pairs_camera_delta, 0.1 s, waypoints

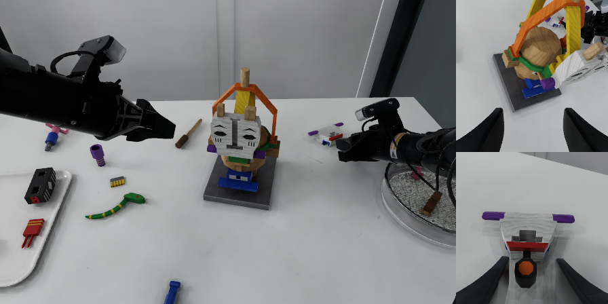R 272 -25 701, -36 -13 92, 91 -29 31, 35. L -108 -35 461, 63 17 76, 76 11 -65, 49. Camera 470, -1 -76 -65

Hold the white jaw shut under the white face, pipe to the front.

R: position x=-6 y=-2 z=+6 rotation rx=-0.1 ry=-0.7 rz=+0.1 grip=-1 | L: position x=-1 y=+0 z=+0 rotation rx=-0.3 ry=+0.3 rz=+0.0 grip=+1
